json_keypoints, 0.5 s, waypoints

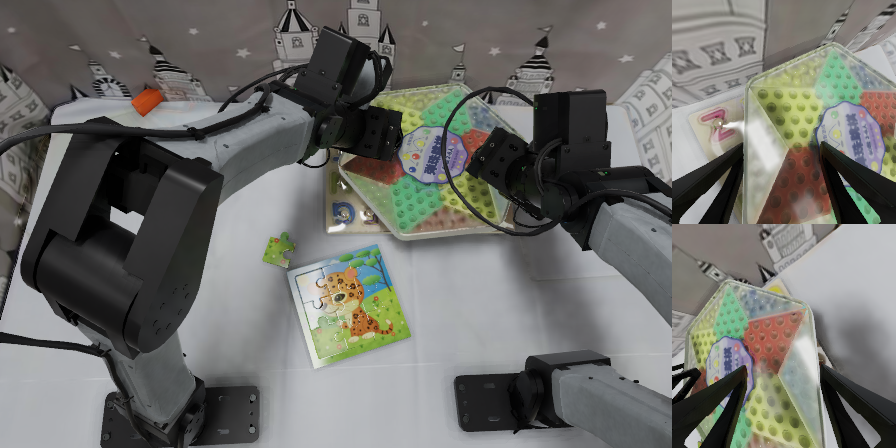R 306 -215 89, 56 1 -83, -47 -82 -33, 76. L 385 -43 68, 36 -50 -79, -45 -83 33, 76. Camera 10 38 684, 35 -3 -94, -4 -100 1
{"right": {"points": [239.4, -216.3, 188.9, 328.6, -175.4, 104.9, 283.6, -253.8, 73.4]}, "left": {"points": [341.7, 17.3, 162.9, 362.9, -83.0, 84.1, 406.3, -3.0, 52.7]}}

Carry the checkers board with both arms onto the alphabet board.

{"right": {"points": [246.3, -215.8, 190.2, 338.8, -164.0, 116.7, 302.5, -241.7, 77.0]}, "left": {"points": [340.3, -1.5, 172.2, 355.6, -108.8, 102.2, 405.3, -36.5, 66.4]}}
